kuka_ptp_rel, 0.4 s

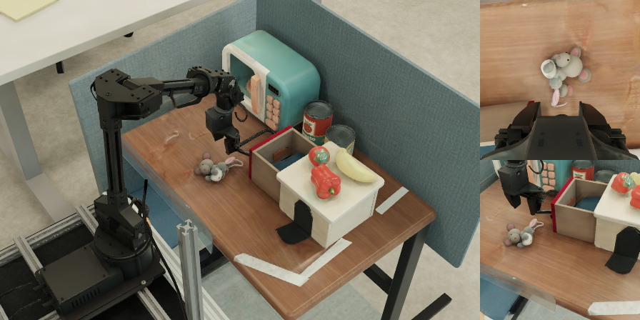R joints 16 7 22 1 63 -162, 283 86 85, 0 2 -100, 5 100 2, 45. Camera -244 -694 981, 41 57 -71, 81 -59 0

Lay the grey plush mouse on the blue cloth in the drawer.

PTP_REL {A1 -0.37, A2 0.58, A3 0.57, A4 0.15, A5 -1.81, A6 -0.86}
GRIP(46.1)
